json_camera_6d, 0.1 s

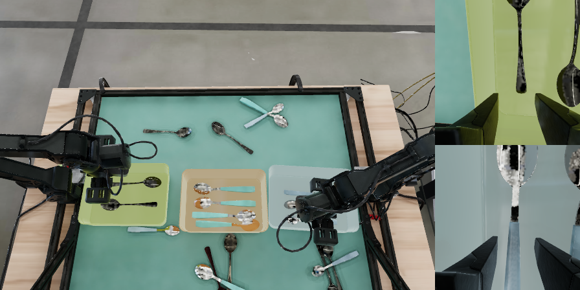R 289 219 987, -9 51 86, 8 -85 51, 30. L -315 86 974, 4 30 95, 0 95 -30, 30. Camera 1016, -2 -42 -91
{"right": {"position": [0.289, 0.219, 0.987], "rotation": [-0.993, -0.115, -0.035, 0.081, -0.854, 0.514], "gripper": 0.030}, "left": {"position": [-0.315, 0.086, 0.974], "rotation": [0.999, -0.012, -0.035, 0.001, 0.954, -0.299], "gripper": 0.030}}

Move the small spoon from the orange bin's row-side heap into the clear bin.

{"right": {"position": [0.289, 0.214, 0.975], "rotation": [-0.993, -0.114, -0.034, 0.080, -0.854, 0.515], "gripper": 0.030}, "left": {"position": [-0.315, 0.086, 0.974], "rotation": [0.999, -0.013, -0.036, 0.001, 0.954, -0.300], "gripper": 0.030}}
